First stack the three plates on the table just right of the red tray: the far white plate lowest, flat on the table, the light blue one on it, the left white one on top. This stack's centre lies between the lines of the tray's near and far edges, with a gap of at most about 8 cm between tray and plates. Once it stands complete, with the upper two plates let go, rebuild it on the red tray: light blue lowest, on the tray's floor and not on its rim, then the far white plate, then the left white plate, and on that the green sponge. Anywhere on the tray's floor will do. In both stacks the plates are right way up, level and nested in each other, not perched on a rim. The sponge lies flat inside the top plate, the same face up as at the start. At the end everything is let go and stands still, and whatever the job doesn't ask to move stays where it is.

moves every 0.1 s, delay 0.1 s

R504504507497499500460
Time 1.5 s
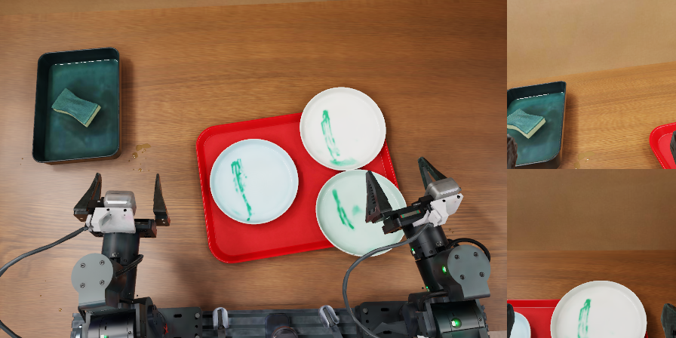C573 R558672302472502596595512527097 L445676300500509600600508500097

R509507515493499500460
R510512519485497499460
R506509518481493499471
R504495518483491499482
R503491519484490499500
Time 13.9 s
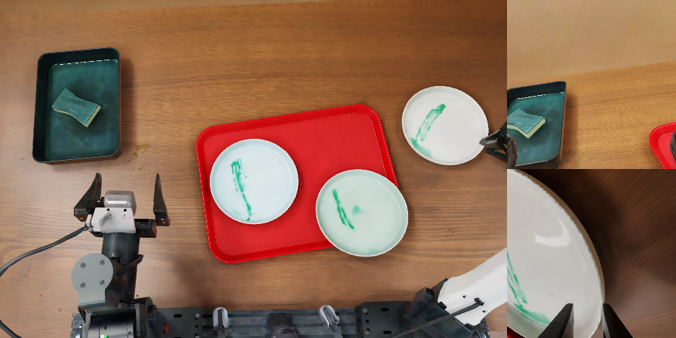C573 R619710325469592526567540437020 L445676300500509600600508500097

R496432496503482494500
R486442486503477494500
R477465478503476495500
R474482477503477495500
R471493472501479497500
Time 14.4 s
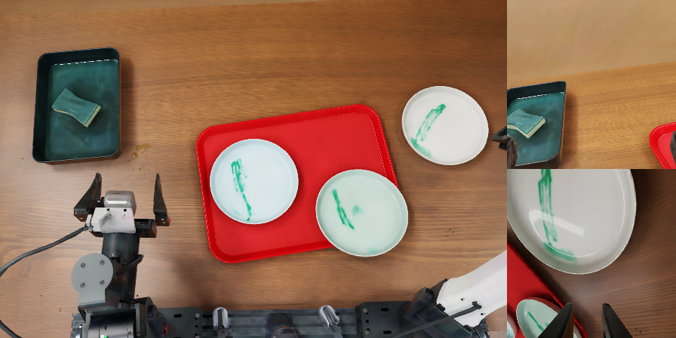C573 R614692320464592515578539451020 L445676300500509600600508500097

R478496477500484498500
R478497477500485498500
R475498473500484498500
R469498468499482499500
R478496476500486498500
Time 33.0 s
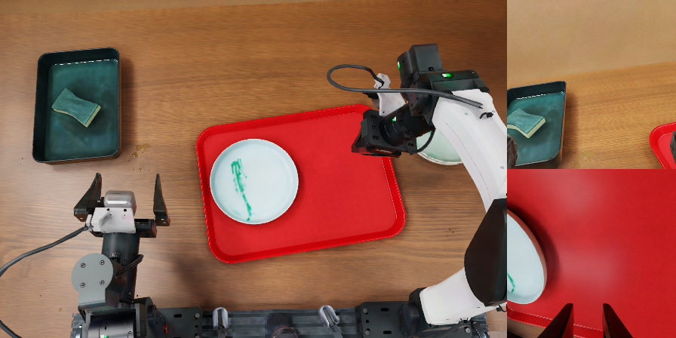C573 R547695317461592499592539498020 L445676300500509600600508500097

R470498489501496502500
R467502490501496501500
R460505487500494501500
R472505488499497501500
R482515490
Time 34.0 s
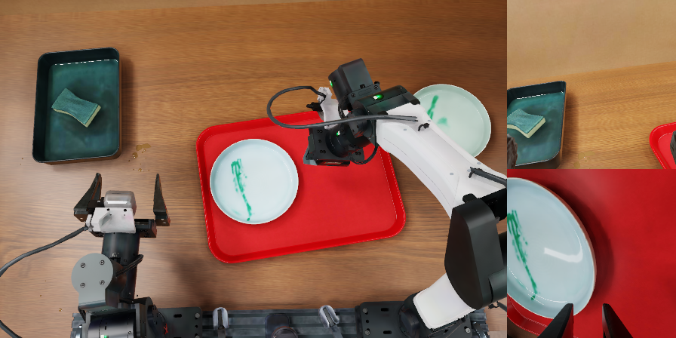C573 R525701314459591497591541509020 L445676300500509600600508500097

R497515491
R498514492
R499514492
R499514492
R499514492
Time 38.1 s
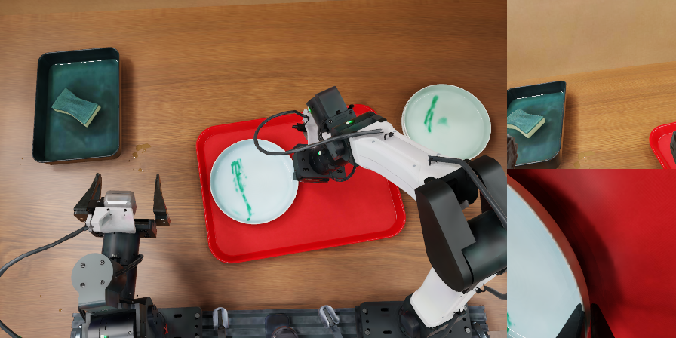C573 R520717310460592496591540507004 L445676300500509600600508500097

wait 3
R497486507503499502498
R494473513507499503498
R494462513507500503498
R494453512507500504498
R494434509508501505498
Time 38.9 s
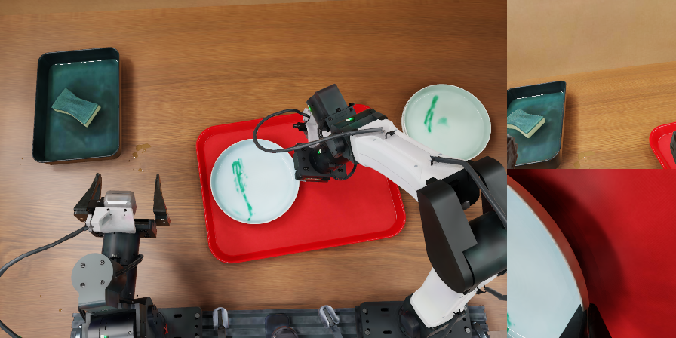C573 R521714310462592495592539507002 L445676300500509600600508500097

R495421506508503505498
R510425507507507505498
R525436508506510504498
R536461508504511503498
R541478511504510502498
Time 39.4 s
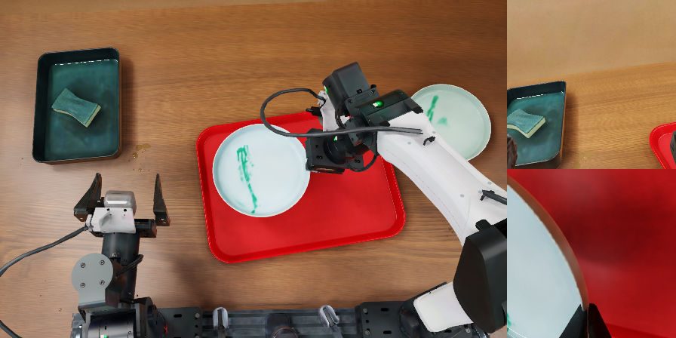C573 R526693309461592498592539501002 L445676300500509600600508500097

R541488509504508502498
R531491503503504502498
R531494500502503502498
R533494500502503502498
R540495500502505502498
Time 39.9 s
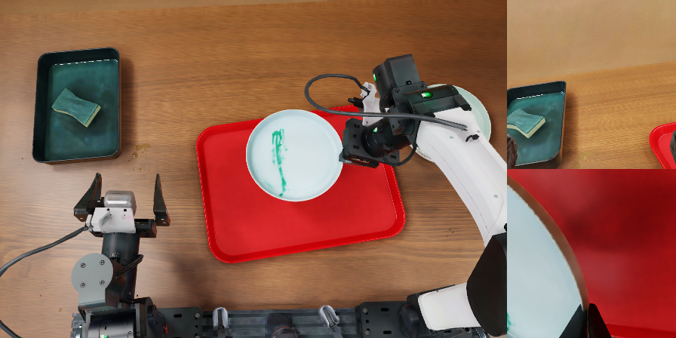C573 R542693312462593502592538488002 L445676300500509600600508500097

R529493500503503503498
R529490501504502503498
R532489502504503503498
R539488503505505503498
R527488503505503503498
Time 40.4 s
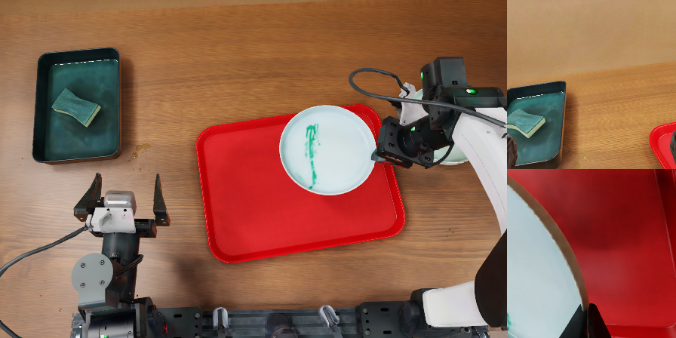C573 R558694313463593505591537479002 L445676300500509600600508500097

R526488504505502503498
R530488505505503503498
R538488508505505502498
R528488510505503502498
R529489511505502502498
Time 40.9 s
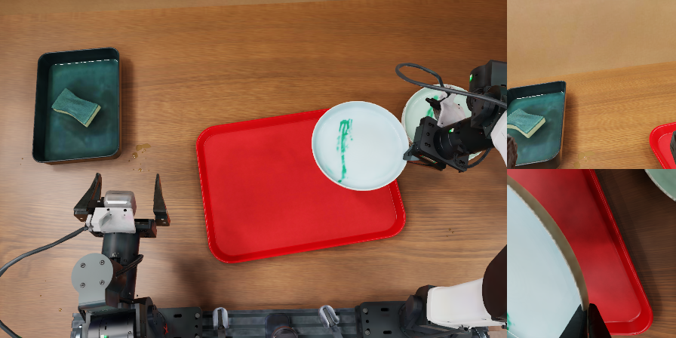C573 R572694313464593508588537470002 L445676300500509600600508500097

R533490510505503502498
R541490511505505502498
R529490510505503502498
R529490510505503502498
R533490510505504501498
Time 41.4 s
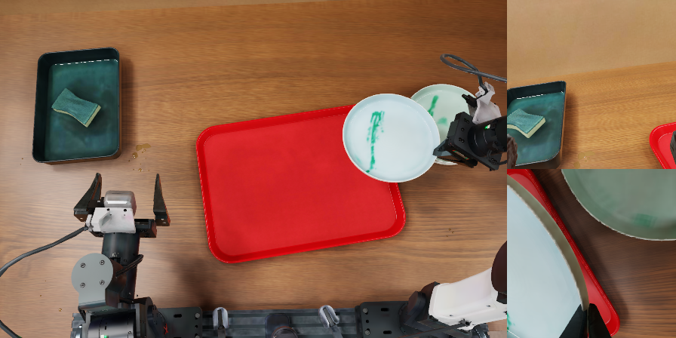C573 R586693315464593511585537464002 L445676300500509600600508500097

R542490511505506501498
R531491510505504501498
R531491509504504501498
R534491510504505501498
R543491511505506501498
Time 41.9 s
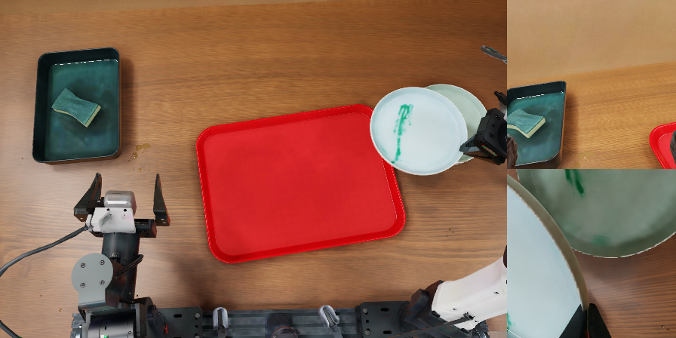C573 R600693317465593515582537457002 L445676300500509600600508500097

R532492509504504501498
R531494509504504500498
R535496511504504500498
R541498512504505500498
R532497508504504500498
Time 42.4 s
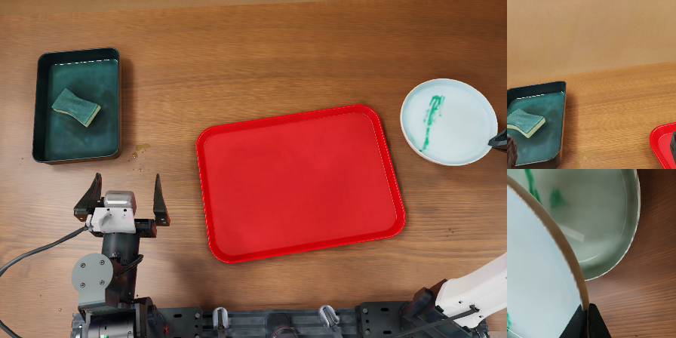C573 R614694320467593518578538450002 L445676300500509600600508500097

R519505509504502500498
R511509511504500500498
R509513512503500500498
R507513511503500501498
R506508509503501500498
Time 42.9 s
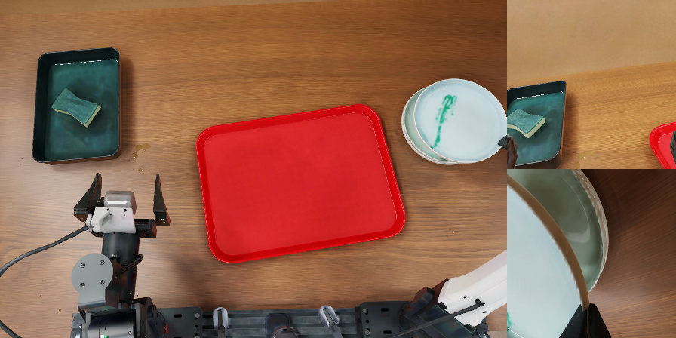C573 R621700322467593519576538447002 L445676300500509600600508500097

R504506507503501501498
R502505506
R500506504
R498507504
R498507503
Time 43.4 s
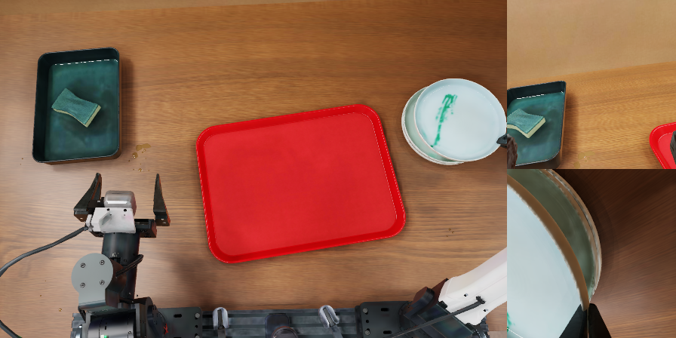C573 R623704325468593520577538448002 L445676300500509600600508500097

R498508503
R498505502
R497502501
R497500502
R497500502
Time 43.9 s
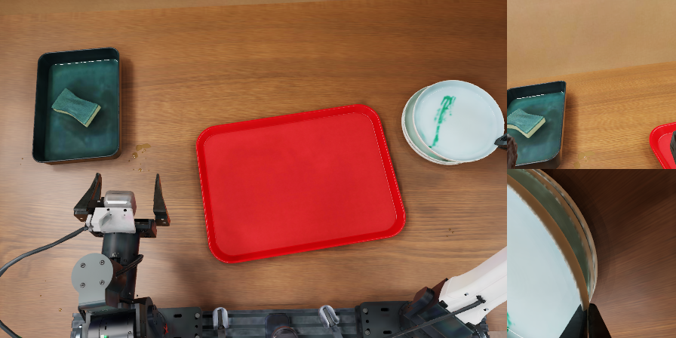C573 R623706325468593520576538447002 L445676300500509600600508500097

R498499502
R497499502
R497499502
R498499502
R496503503
R496506504
R495506503
R494507503
R494507504
R494506504501500502498
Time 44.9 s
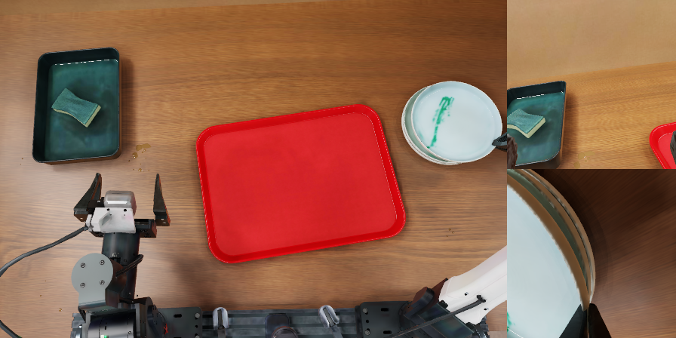C573 R623709325469593521576538447002 L445676300500509600600508500097

R494506504
R495507504
R495505503
R495503501
R496500501
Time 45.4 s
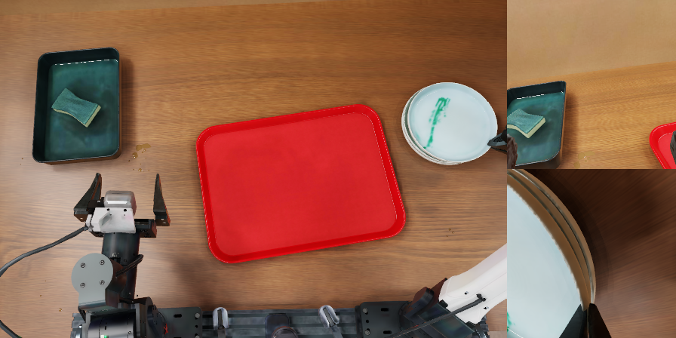C573 R622711326469593521576537447002 L445676300500509600600508500097

R497500502
R497500502
R497500502
R497500502
R497500502
R496501502
R495502503
R496501502
R497500502
R498499502
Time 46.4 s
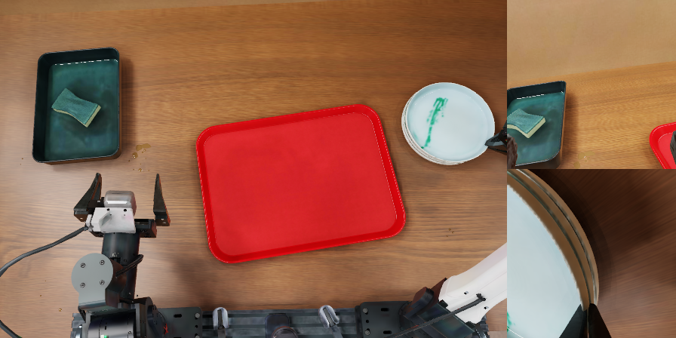C573 R621712326468592521576538447002 L445676300500509600600508500097

R498499501
R498499501
R498499501
R498499502
R498499502
R499499502500500501519
R499499501500500500519
R500499501500500500513
hold
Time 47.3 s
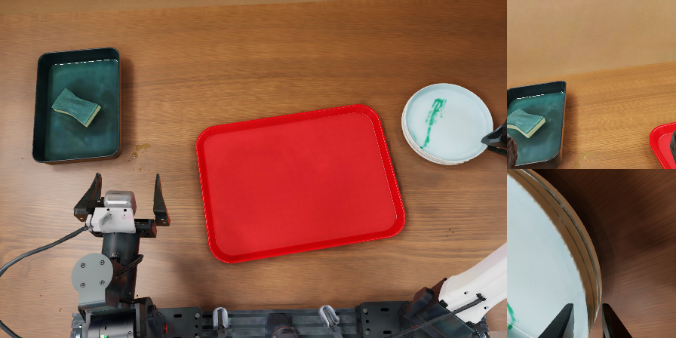C573 R620712327467592521575539447019 L445676300500509600600508500097

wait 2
R504485505503500498500
R507471509506500496500
R507462509506500495500
R507454508506500495500
R505438505506504495500
R505425505507508495500
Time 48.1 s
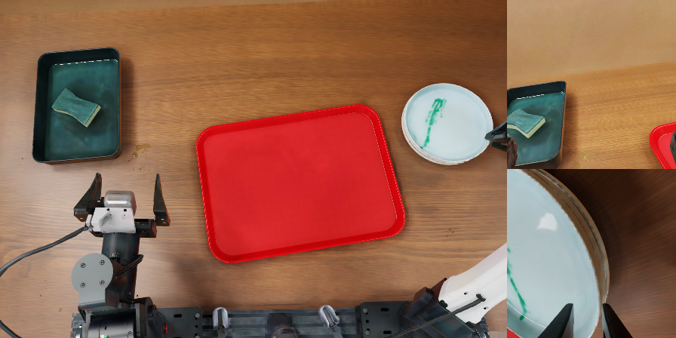C573 R621707327467592521575539447020 L445676300500509600600508500097

R506426494506513496500
R506435483505515497500
R504468475502515499500
R506496472501514500500
R502516468499513502500
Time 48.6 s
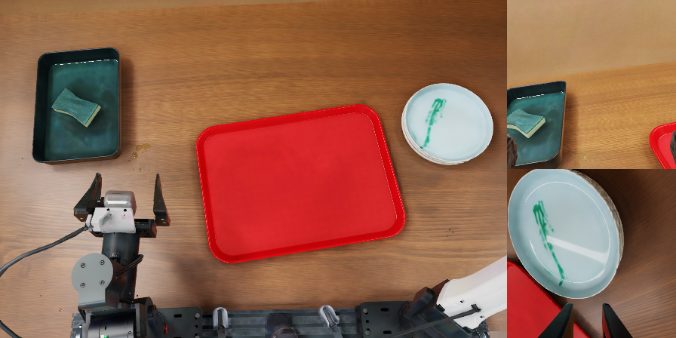C573 R620688322471592527567540438020 L445676300500509600600508500097

R501512476499509501500
R500508490501507499500
R501505502503505497500
R499507504503504498500
R498506503502504499500
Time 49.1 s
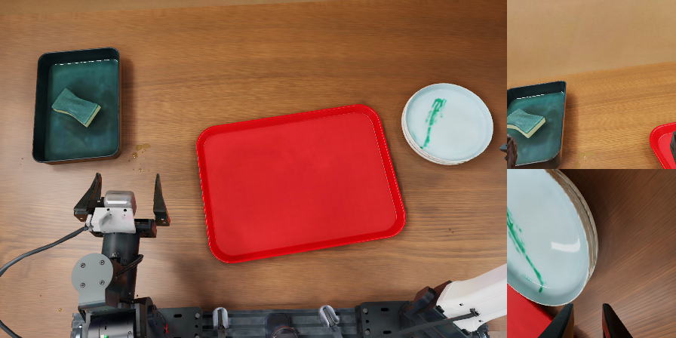C573 R620698317472592528559540430020 L445676300500509600600508500097

R497505503501503499500
R497504503
R498504503
R498504502
R498506502
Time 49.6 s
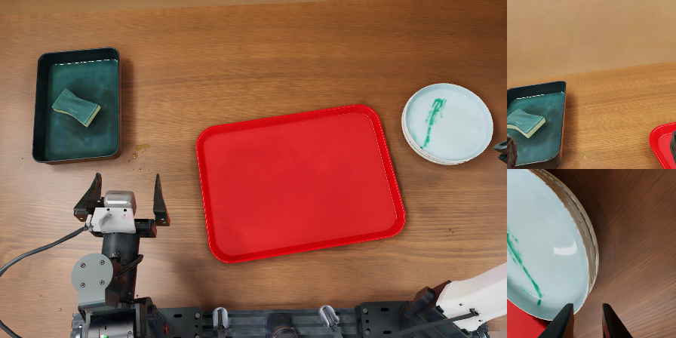C573 R620701318473591530558541429020 L445676300500509600600508500097

R498507501
R498507501
R499506499
R499504499
R500503499
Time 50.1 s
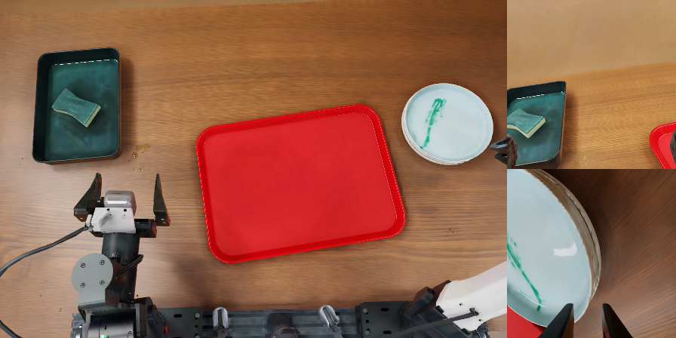C573 R619703319473591531558541429020 L445676300500509600600508500097

R500502499
R500502498
R500502499
R500502499
R500502499
R498508501
R497514503
R496513502
R496512501
R498510501
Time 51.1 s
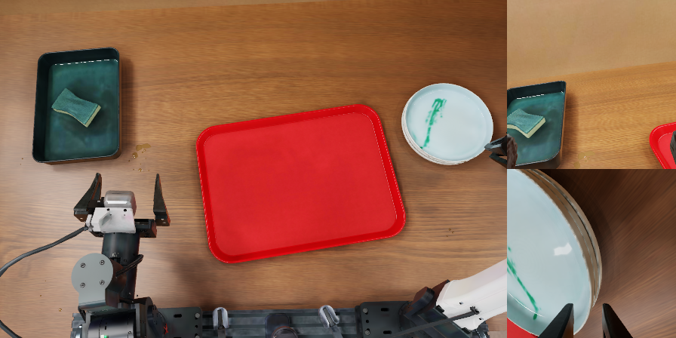C573 R618707321473591531558541429020 L445676300500509600600508500097

R498510501
R498509501
R498509501
R498509501
R498509500
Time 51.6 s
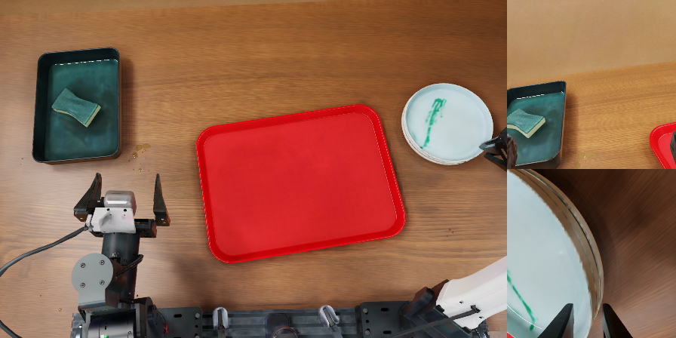C573 R617710322473591531558541429020 L445676300500509600600508500097

R499507500
R500505499
R500503499
R500502498
R500502498
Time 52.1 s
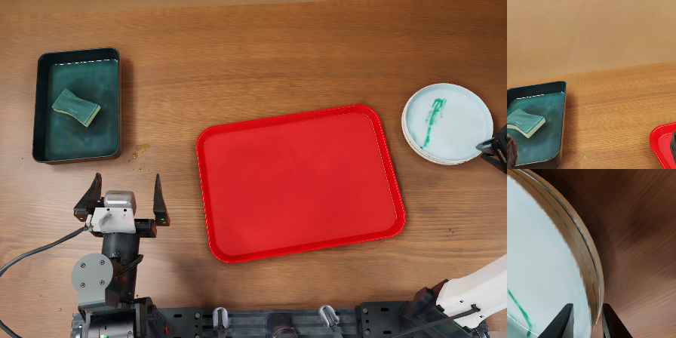C573 R617712323473591531557541429020 L445676300500509600600508500097

R501501499
hold
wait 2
R501501499500500499480
R501501499500500499480
R501501499500500499495
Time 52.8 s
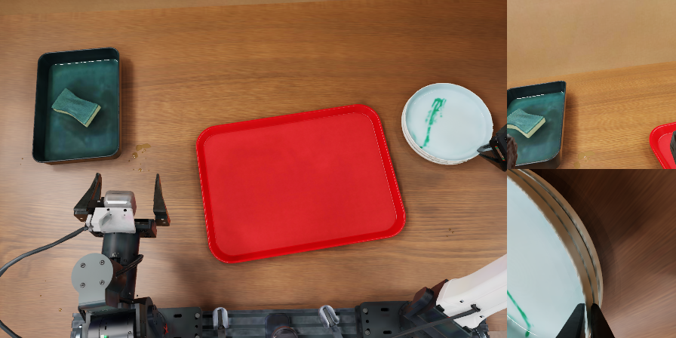C573 R617712322473591531557541429003 L445676300500509600600508500097

hold
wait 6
R505486504502500497499
R508472508505500495499
R508463508505500495499
R508455509505500495499
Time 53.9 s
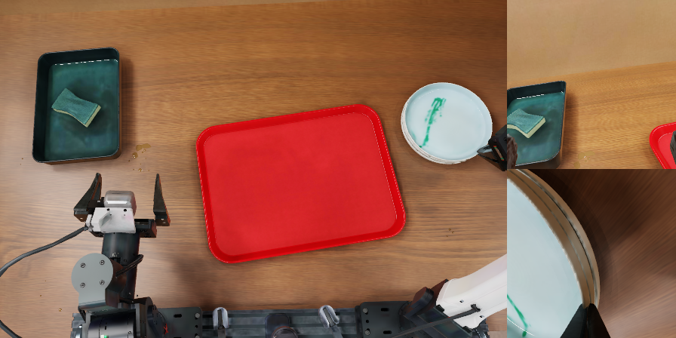C573 R616712322473592530557540429002 L445676300500509600600508500097

R510440505506498495499
R511429501507496495499
R516441489507494494499
R521459479507492494499
R522475471505492496499
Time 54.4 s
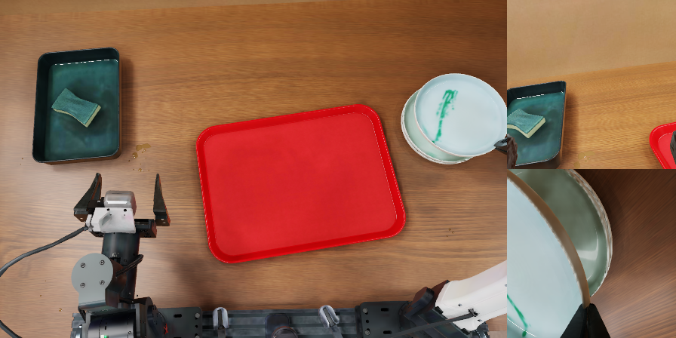C573 R618696319473592528560539430002 L445676300500509600600508500097

R520485468504491497499
R519487467505490496499
R518490465505489496499
R511490475505491497499
R510492473504491497499
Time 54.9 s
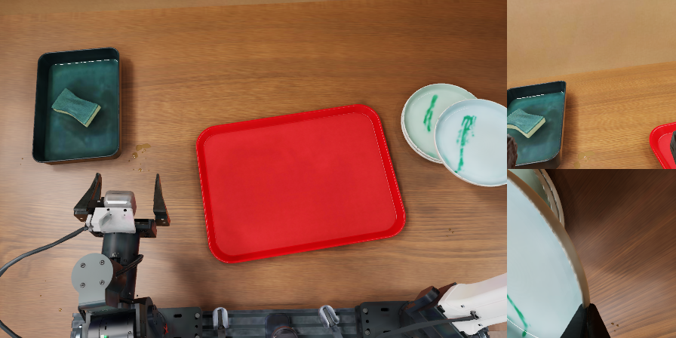C573 R626695304471592526564539434002 L445676300500509600600508500097

R510493469503490498499
R512495461502490499499
R516494459503490498499
R516494459503489497499
R515494461503489497499
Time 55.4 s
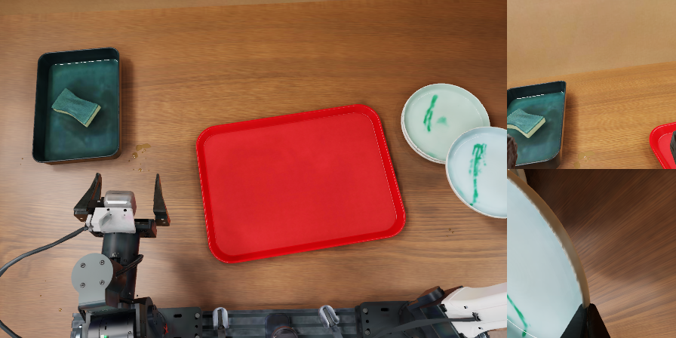C573 R631695290468592524569540439002 L445676300500509600600508500097

R516497461503488497499
R517499461502488498499
R518501462502488498499
R516514475502489498499
R513525487502491497499
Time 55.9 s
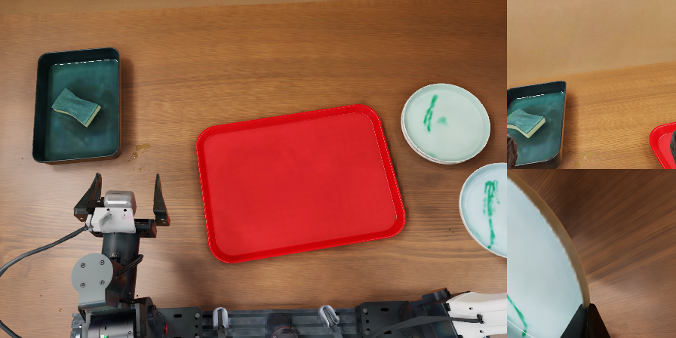C573 R636697274466592521574540446001 L445676300500509600600508500097

R508528495502493498499
R500527499501495501499
R498523501501497502499
R498519502
R497512502
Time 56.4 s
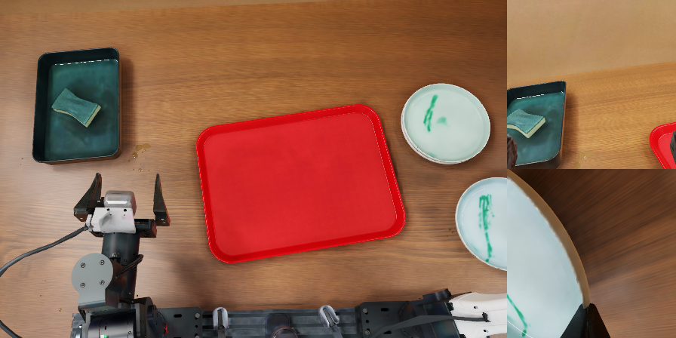C573 R640708272467592520579538452001 L445676300500509600600508500097

R497510502
R498509503
R497510503
R496509503
R496507503
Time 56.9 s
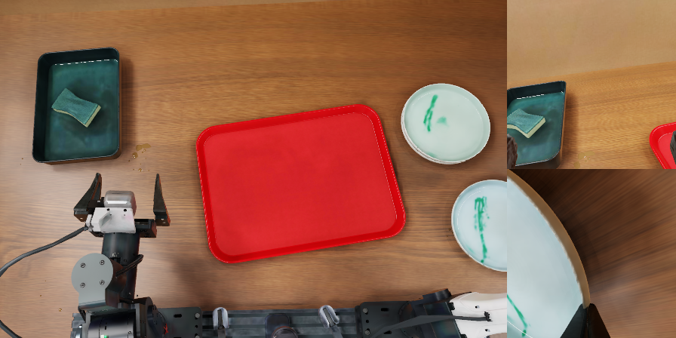C573 R640712272467592520579538452001 L445676300500509600600508500097

R496507504
R497507504
R496507504
R496505503
R497502503
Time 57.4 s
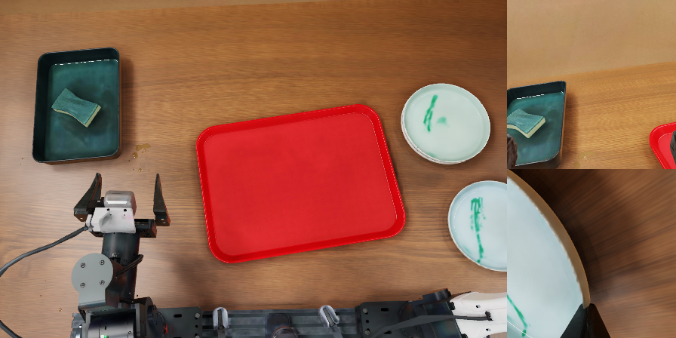C573 R639715273467592520579538452001 L445676300500509600600508500097

R497501503
R497501503
R497501503
R497501503
R497501503
R498501503
R499501502
hold
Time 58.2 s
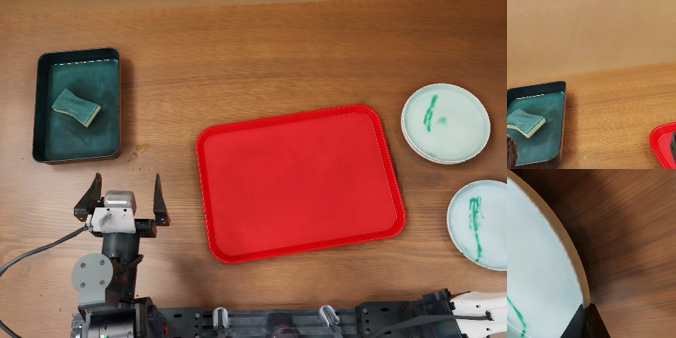C573 R639716273466592520579539453001 L445676300500509600600508500097

hold
hold
R500499501501501501520
R500499501501501500520
R501499501501500500513
hold
